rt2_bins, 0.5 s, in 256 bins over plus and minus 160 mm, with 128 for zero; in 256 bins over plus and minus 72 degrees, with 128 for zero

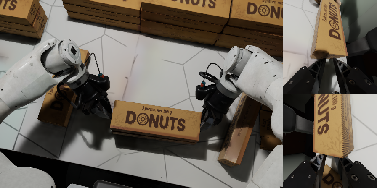R 309 -163 87, -63 23 -74, 77 7 -63, 20. L 279 147 83, -38 -60 -71, -86 -5 51, 21. Camera 106 -7 1073, 26 6 -96, 23 -97 0

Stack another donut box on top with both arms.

0 127 139 172 132 113 122 193 136 157 136 140 78 92 191
